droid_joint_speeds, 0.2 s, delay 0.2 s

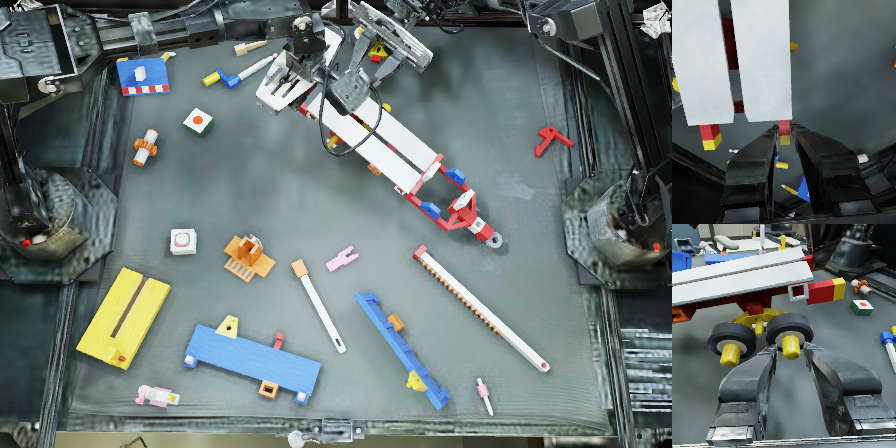R joints -54 48 -13 -109 -94 46, 241 -29 83, -76 61 -23, 60 79 13, 24. L joints 22 18 -7 0 79 57, 169 69 135, -1 3 -100, -81 58 2, 10. Camera -362 5 993, 35 0 -93, 1 -100 0

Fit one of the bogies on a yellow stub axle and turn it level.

[-0.09, 0.01, -0.07, -0.05, -0.10, 0.03, 0.60, 0.00, 0.00, 0.00, 0.00, 0.00, 0.00, 1.00]
